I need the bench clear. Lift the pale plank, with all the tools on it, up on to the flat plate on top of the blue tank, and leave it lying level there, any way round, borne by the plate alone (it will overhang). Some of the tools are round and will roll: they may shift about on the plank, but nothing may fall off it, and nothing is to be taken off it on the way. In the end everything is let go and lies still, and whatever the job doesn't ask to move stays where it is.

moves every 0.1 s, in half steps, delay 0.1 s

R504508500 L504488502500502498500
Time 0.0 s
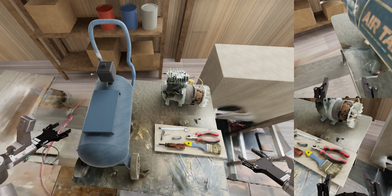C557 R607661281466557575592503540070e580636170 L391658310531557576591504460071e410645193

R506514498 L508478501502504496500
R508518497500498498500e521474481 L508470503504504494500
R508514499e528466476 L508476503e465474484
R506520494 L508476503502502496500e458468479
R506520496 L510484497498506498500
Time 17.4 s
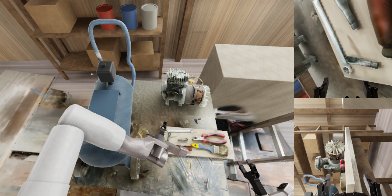C557 R623694278477500597500600500070e594635180 L518691320518575564459565436071e445592287

L527502480493504492500
L523500482496504494500
L525500482496504494500
L525500482496502494500
L523500482496502494500
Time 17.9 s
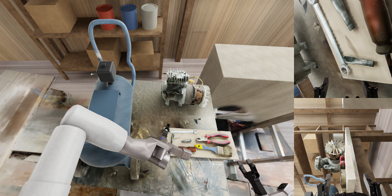C557 R623694278477500597500600500070e594635180 L523691317522576562460565435071e446593287

L519500485
L519500487
L519500487498502496500
L519500487498502494500
L515500489496502494500
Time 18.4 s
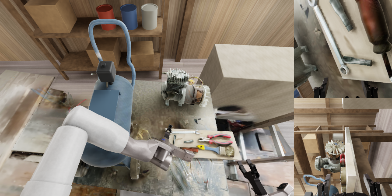C557 R623694278477500597500600500070e594635180 L525691315523576561461565435071e447594287

L513498489
L510498493
L508498493
L508498493
L508498493
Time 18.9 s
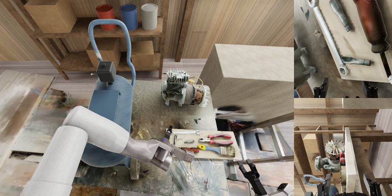C557 R623694278477500597500600500070e594635180 L526692314524576560461564434071e447594287

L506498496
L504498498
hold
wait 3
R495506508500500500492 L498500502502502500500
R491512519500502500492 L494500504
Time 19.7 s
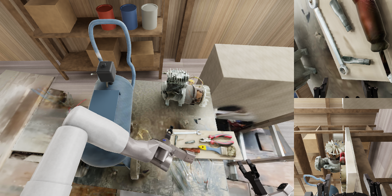C557 R623695279478500597500600500068e594636180 L527691313526576559461564434071e447594287

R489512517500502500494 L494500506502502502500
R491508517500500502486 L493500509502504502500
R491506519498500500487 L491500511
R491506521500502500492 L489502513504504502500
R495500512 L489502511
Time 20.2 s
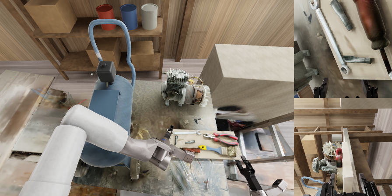C557 R621697283479501598500600499051e593638182 L528691314528576559460565436071e447592287

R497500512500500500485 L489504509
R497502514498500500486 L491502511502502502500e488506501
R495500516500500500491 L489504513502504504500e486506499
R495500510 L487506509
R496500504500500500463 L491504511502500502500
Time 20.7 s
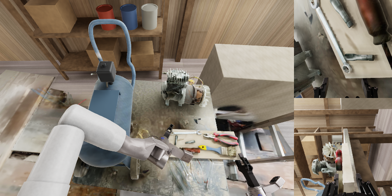C557 R620697286479501598499600499037e592639183 L527691316530575559457566438071e445592287

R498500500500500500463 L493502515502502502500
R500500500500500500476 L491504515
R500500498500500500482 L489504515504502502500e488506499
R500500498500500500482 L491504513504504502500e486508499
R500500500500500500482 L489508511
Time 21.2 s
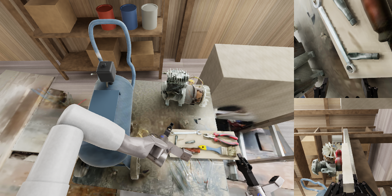C557 R620697287479501598499600499019e592639183 L527690318532573560456568441071e444592287

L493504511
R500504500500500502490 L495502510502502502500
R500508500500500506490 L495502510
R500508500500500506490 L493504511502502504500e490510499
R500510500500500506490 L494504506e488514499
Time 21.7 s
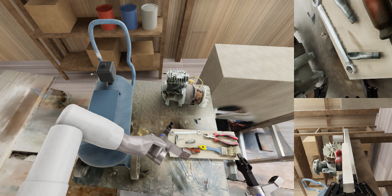C557 R620698287479499598497600500019e592640185 L528690320534573560454568443071e443592287

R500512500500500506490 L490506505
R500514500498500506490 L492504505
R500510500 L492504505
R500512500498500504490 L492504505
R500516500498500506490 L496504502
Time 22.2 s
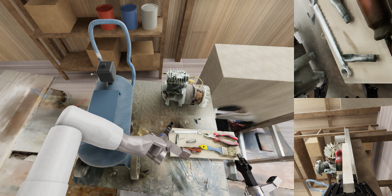C557 R620699287480497598492600501019e592641187 L528690320533573560454568443071e442594287

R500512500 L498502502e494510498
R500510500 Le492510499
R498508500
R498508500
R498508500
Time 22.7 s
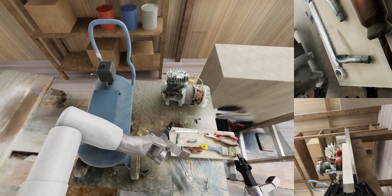C557 R620699287480496598490599502019e592641188 L527691320532573560454568443071e442595287

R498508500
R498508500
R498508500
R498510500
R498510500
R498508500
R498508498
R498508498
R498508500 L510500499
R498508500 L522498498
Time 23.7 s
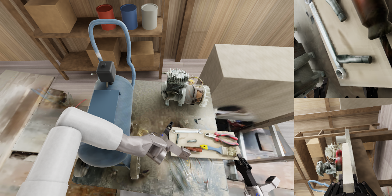C557 R620699287480496598490599502019e592641188 L527691321532573560454568443071e442595287

R498508498 L526496496
R498508498 L522496496
R496500500498500498490 L512496499
R496490500498500496490 L508496497
R494482498500498494490 L506492498e494506498
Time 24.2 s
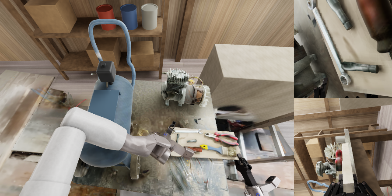C557 R620699287480497598491600501019e592641187 L531691321531573560454567442071e445596287

R492478501 L508490497e492506499
R494476502502500496490 L510486499
R494476504 L512486501
R494478502 L514486499
R494476504504498498490 L514486497
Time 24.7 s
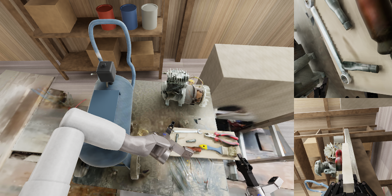C557 R619696286481500598494600499019e591639182 L529691321530574560453566442071e444596287

R494476504 L514486497
R494478506 L514486499
R492478507504498498490 L514486499
R492478507 L514488497
R492480505 L514488497
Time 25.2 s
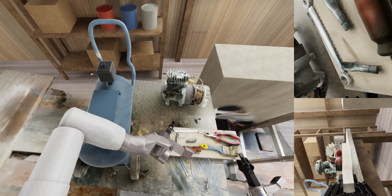C557 R619693286480500598497600500019e590638180 L529690321530574560453566442071e443596287

R492482505 L514488497
R492480505504498500490 L514486497
R490480507 L512490497
R488480507 L510492497
R488480507504498498490 L510492497
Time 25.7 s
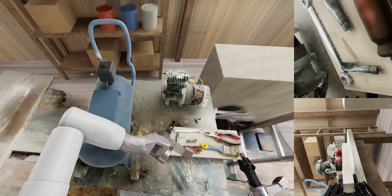C557 R619691286481500598498600500019e590637178 L530689321530574561453567442071e443595287

R488480507 L510492495
R488482507 L510494495e494506498
R488482507 L510494493e494506498
R488484507 L510494493
R490486505 L512496493
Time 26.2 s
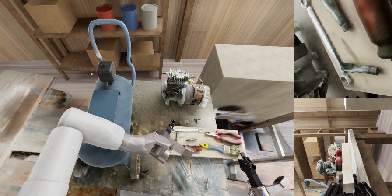C557 R619689286481500598499600500019e589636176 L529688321530573561453567442071e442596287

R490488507 L512496493
R490488507 L510496493
R490488507 L510496493
R490488507 L512496493
R490488507 L512496493
R490488507 L510496493
R490488507 L510496493
R490488507 L512496493
R490488507 L512496493
R490488507 L510496493
R490488507 L510496493
R490488507 L512496493
R485478509 L506486496
R481466511 L502474498
R479460511 L500468500
R479462509 L502470500
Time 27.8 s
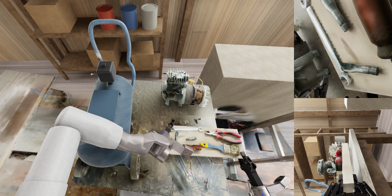C557 R618685287481500598499600500019e588635174 L528685322530573561454567442071e440593287

R477464512 L498472500500502496500
R475464514 L496470502
R475462514 L496470504500504494500
R477462514 L498470504500504494500
R475462514 L496470504
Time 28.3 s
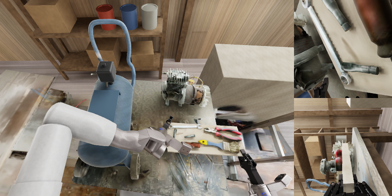C557 R615680289481500598499600500019e586634171 L525679324532573561454568442071e436589287

R475462514 L496470504
R475462514 L496470504
R477464514 L498472504500502496500
R475464514 L496472506500502494500
R473464514 L496472506500504494500
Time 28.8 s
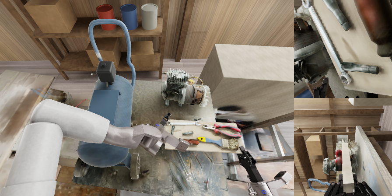C557 R611674291481500598499600500019e584633169 L522673326532573561455568442071e432583287

R473464516 L494472506
R473464516 L494472506
R473464516e481502493 L494474504
R473464514504498500490e481502493 L494474504500502496500
R473464516 L492472505
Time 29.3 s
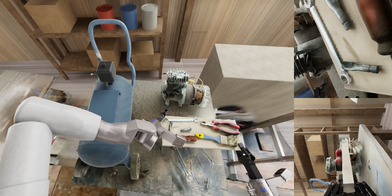C557 R608669294482500598499600500019e581633167 L518668329534572560456569442071e427578286

R473464514 L494474504
R475466514 L496474502
R475466516 L496474502500504496500
R475464516 L494474502
R473464516 L494474502
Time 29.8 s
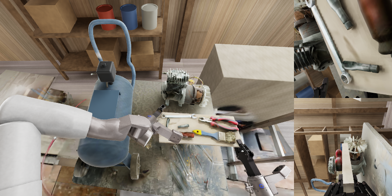C557 R604663296482500598499600500019e579633166 L514662332535572560457569442071e422574284

R473464514 L494474502500502496500
R473464514 L494472502
R473464516 L494474502
R475466514 L496474502
R475466514502494500490 L496474502500502496500
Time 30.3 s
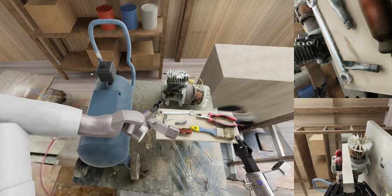C557 R600657299482500598499600500019e577632165 L510655334535571561459570442071e417569282

R475464514502494500490 L494474500
R473462516504494500490 L492474501
R473462516504494500490 L492472503
R473462516504494500490 L492472503500502496500
R473462516504496500490 L492472505
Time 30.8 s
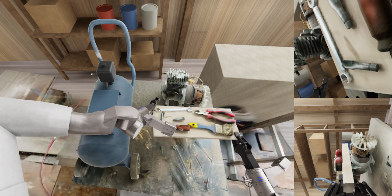C557 R597652302481500598499600499019e577632165 L506651335536571560460570441071e413565279

R473462516504496500490 L492472505502500498500
R473462516504494500490 L492472505
R473464516504494500490 L492474501
R475460516504494500490 L492472501500500498500
R475460516504494500490 L492472501
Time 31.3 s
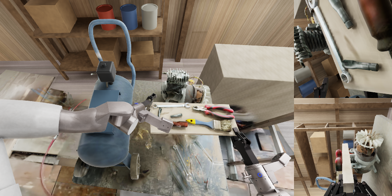C557 R593646305479501598499600499019e578633166 L502644337535571561461570441071e408562276

R475458516506494500490 L492470501500500498500e481496487
R475458516506494500490 L492468503e481498487
R475458516504494500490 L494470502502498496500
R475458516504494500490 L492470503
R475458516506494500490 L492470501
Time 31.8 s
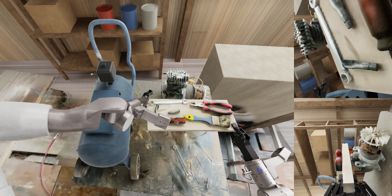C557 R590640308477501597499600499019e580633167 L499639338535571562463571440071e405560273

R473458516506494500490 L492470499500500498500
R473460516504494500490 L492470499500498500500
R473458516504492500490 L492470499
R473458516506492500490 L492470499502498498500
R473458514506492498490 L492470499
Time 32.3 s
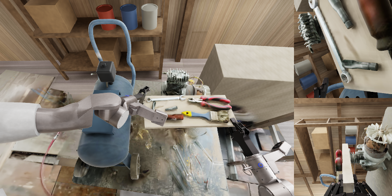C557 R587634312474500597499600499019e582634169 L494632338533571563464571439071e401557269

R473458514504492500490 L490470499500498498500
R473458514504492500490 L490470499
R473458514506492500490e505512518 L492468499502498498500
R476466508506494500490e497512514 L498478498
R476468508504494500490 L496480498
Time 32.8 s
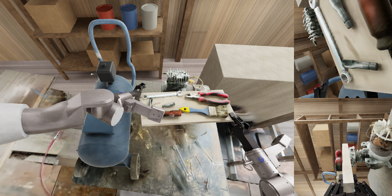C557 R584628314472500596499600499019e585636173 L490627339531571564466571438071e398555265

R473466510504492500490 L492476497500498498500
R469460512506492500490 L488472497
R467460512504492500490 L486472497502498500500
R467460512504492500490 L488472495502498500500
R467460512506492498490e506514526 L488476495500498500500e483504487
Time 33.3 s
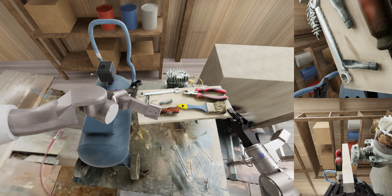C557 R580624317469501595498600499019e587637176 L487622339529571565468571437071e396554262

R467462512506490500490e504516528 L486476495500498498500e483506485
R469462512504490500490 L488472497502496496500
R474470506504492500490 L494480496
R470470506506494500490 L492482497
R464470508504492500490e498514522 L484482497500498500500
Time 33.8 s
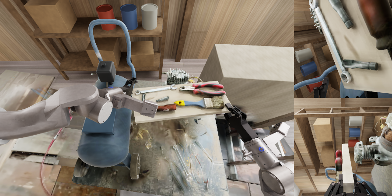C557 R576619320466500594498600499019e589639181 L482617338527570566471571436071e392554258

R461468509504490500490e500516528 L480480495
R461466509506490500490 L482480495502498500500
R461468509506492500490 L480480495502496500500
R461466509504490500490 L480480495500496498500
R461468509504490500490 L480482495500496498500
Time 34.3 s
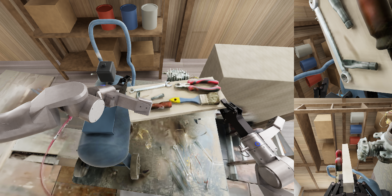C557 R571616323462500593498600499019e589642186 L476614337525571566473571435071e389553255

R461466509506490500490e496516532 L480480495
R468474502504492500490e486518525 L488488497
R468474502506494500490 L488488497502498500500
R460476505506492500490 L482490495
R456476505504490500490 L478488494500498500500e483514483
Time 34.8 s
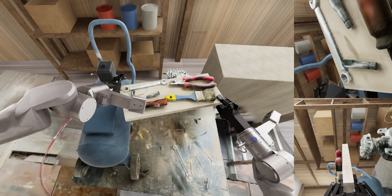C557 R566613325459500591498600499019e589644191 L471611336522570567475571434071e386553250

R456474505504490500490 L478490494500498498500e481516483
R456474505504492500490e490514529 L478488496502496498500
R456474505506492500490e484516529 L476488496
R456472503506490500490 L478488494500498500500
R456474503504490500490 L478488494500496498500
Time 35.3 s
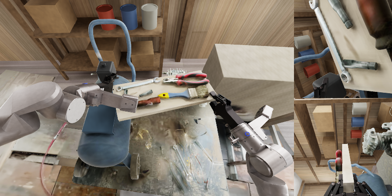C557 R560610328456500590499600499019e588646197 L464609335520571568477571433071e382556245

R466480500504492500490 L488492497
R466482498504492500490e485512517 L486496495
R458484501504492500490e479514521 L479496493500498500500
R454480501506492502490 L476494494
R454482501504492502490 L476492494500498500500
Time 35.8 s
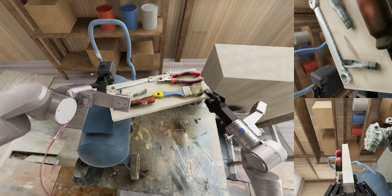C557 R554609330453500588499600499019e587648201 L458608334518571569480571432071e379558241

R456482501504492500490 L478494494
R456480501504492500490 L478494494502498498500e485524481
R456482501504492500490 L478496494e485526481
R456482501504492500490e482510523 L478496494500498498500
R456484499504492502490e479510521 L477496492
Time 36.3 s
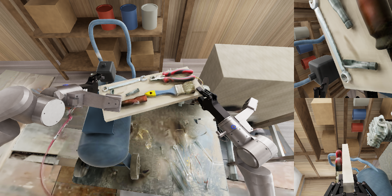C557 R546608332451500587499600499019e586649206 L450607333516570569482571432071e376563236

R456486497504492502490 L477498492500498500500
R456488497504492500490 L477500492
R456486497504492500490 L477500492500498500500
R456488497504492502490 L477500492
R456488497504492502490 L477500492500498498500
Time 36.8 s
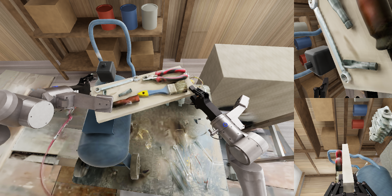C557 R539608333448500586499600499019e583651209 L443607332514571570483571431071e373567231

R454488497504492502490 L477500492
R456486497504492500490 L477498492
R455488493504492500490 L477502490500500500500
R455490491504494502490 L477502490
R457492489502494502490 L479504491500500498500
